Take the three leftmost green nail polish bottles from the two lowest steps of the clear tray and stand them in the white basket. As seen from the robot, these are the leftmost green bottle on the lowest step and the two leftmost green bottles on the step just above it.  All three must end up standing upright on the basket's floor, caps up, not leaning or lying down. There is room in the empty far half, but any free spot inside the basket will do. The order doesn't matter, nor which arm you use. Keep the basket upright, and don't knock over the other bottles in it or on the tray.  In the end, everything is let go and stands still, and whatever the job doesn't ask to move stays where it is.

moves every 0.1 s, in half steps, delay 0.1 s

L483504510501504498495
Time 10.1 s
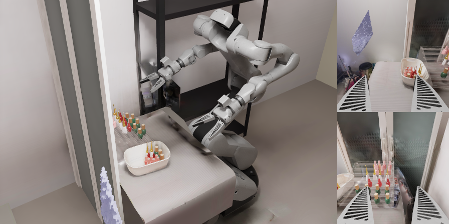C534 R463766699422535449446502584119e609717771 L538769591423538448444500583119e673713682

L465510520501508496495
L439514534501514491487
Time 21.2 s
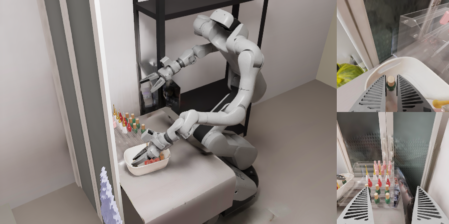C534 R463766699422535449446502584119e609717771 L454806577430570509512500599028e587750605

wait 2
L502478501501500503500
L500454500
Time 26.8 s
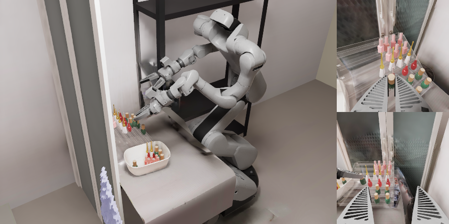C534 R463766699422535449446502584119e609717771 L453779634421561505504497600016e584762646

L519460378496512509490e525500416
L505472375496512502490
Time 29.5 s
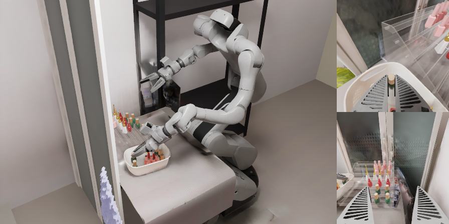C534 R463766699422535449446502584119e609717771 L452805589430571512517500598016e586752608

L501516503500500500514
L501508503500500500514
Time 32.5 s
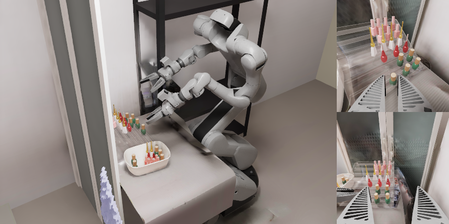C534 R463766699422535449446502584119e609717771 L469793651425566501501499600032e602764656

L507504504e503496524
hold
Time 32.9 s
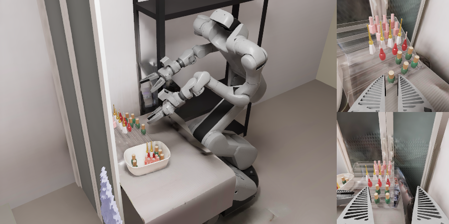C534 R463766699422535449446502584119e609717771 L470794652426567501501499600032e602764659

hold
hold
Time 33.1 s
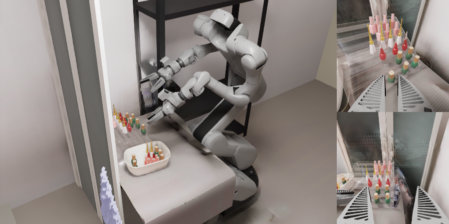C534 R463766699422535449446502584119e609717771 L470794651426567501501500600032e602764659

hold
hold
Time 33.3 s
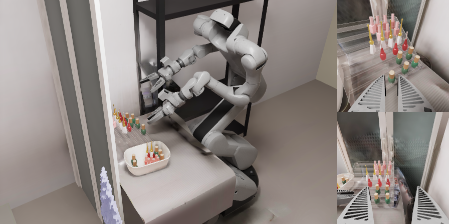C534 R463766699422535449446502584119e609717771 L470794651426567501501500600032e601764658

L490512501501500496500
L481524499500500493500
L473528497500498493500e467494514
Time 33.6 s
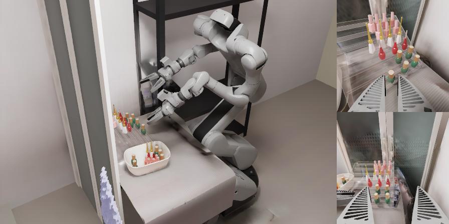C534 R463766699422535449446502584119e609717771 L468796652427569501501500600032e599763659

L472530495e471492521
L469528499501500498500
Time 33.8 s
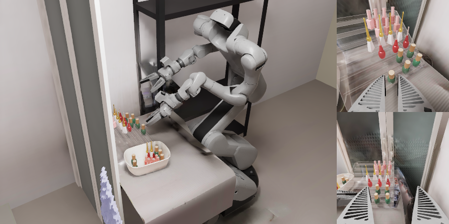C534 R463766699422535449446502584119e609717771 L465800652429570500500500600032e596763660

L473528501
L477518499e487494515
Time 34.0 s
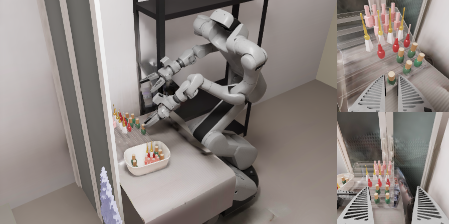C534 R463766699422535449446502584119e609717771 L463803651429571500500500600032e595763661

L483512500e490496515
L493506500500500500477
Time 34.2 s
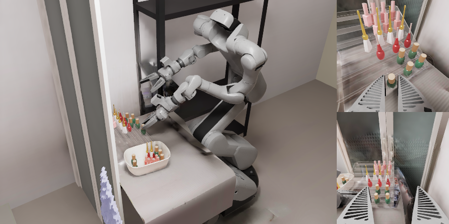C534 R463766699422535449446502584119e609717771 L461804652429570501501500600032e595762662

L498504499501500498477
L499502497500500500490
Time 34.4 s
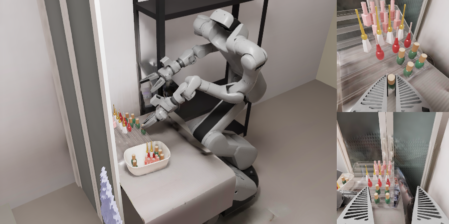C534 R463766699422535449446502584119e609717771 L461804652429570501501500600017e594762663

L499500497500498500493
L501500496500498500493
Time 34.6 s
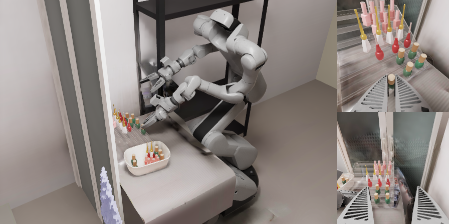C534 R463766699422535449446502584119e609717771 L461804652429570501501500600016e594762663

L501502498500500500493
hold
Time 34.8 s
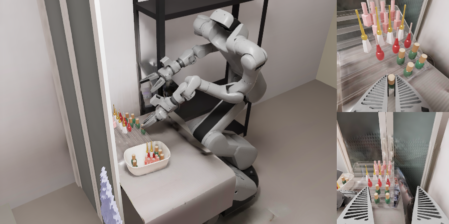C534 R463766699422535449446502584119e609717771 L461804652429570501501500600016e594762663

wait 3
L501480498502498501490
L500458500502498504490
L498428489501500510490
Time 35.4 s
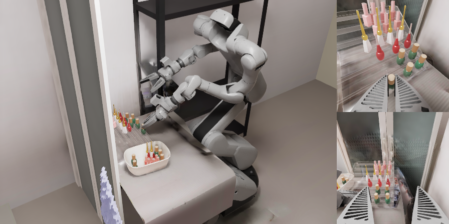C534 R463766699422535449446502584119e609717771 L461801652428570501500499600016e594762662

L498410474498500513490
L498418436499502516490
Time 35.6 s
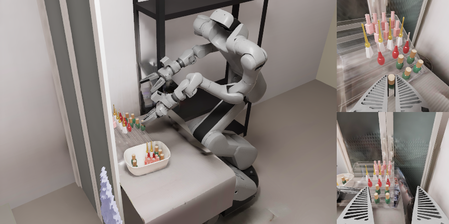C534 R463766699422535449446502584119e609717771 L461791649424565502501498600016e594763658

L496432406500504514490
L497444387498504513490e501506438
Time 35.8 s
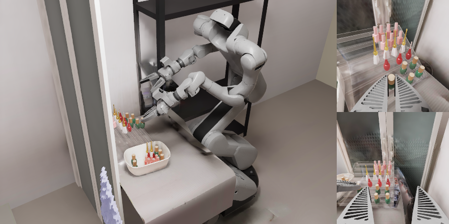C534 R463766699422535449446502584119e609717771 L461787641422563503502498600016e594763654

L493446389498506513490e500502442
L494458383498506511490
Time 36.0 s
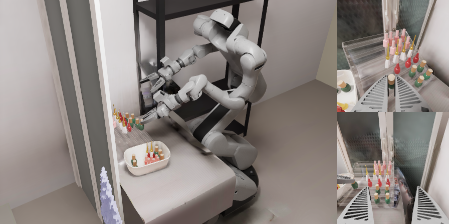C534 R463766699422535449446502584119e609717771 L461781627419559504504498600016e594764645

L492464383497508508490
L493480382496508502490
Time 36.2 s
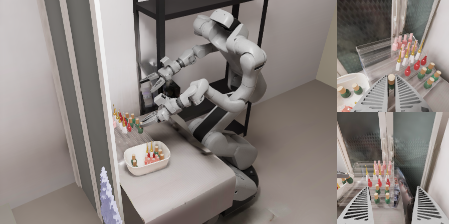C534 R463766699422535449446502584119e609717771 L461779618418558506506498600016e594763639

L493492382497508498490
L493502382497506493490
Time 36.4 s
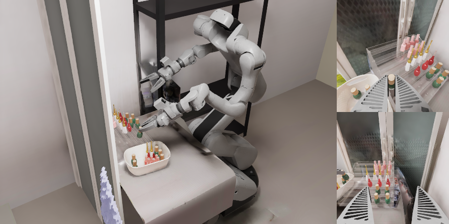C534 R463766699422535449446502584119e609717771 L461779606419558508509499600016e593762631

L492508383497506491490e491458378
L493512403498506489490e493452382
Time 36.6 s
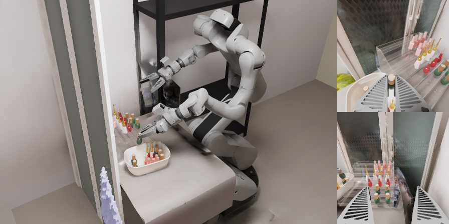C534 R463766699422535449446502584119e609717771 L460781594422562511512498599016e591757617

L501518409496502485490
L501516448497500486490
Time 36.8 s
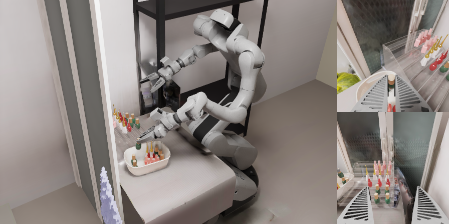C534 R463766699422535449446502584119e609717771 L460783587425565510513499599016e591754611

L498510482498500489490
L497504498499500494490e497480469
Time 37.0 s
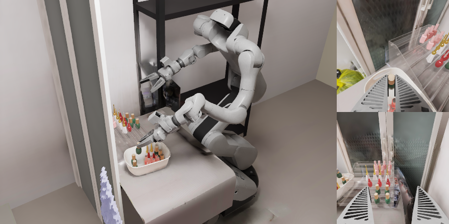C534 R463766699422535449446502584119e609717771 L460784586427568510513499599016e589751606

L499500494e503486478
L502498494
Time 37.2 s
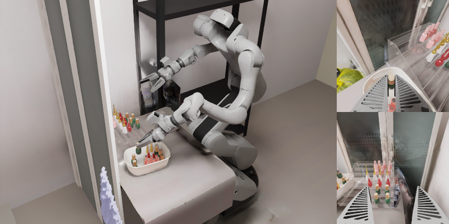C534 R463766699422535449446502584119e609717771 L460785585428569510513499599016e590751605

hold
L499496502
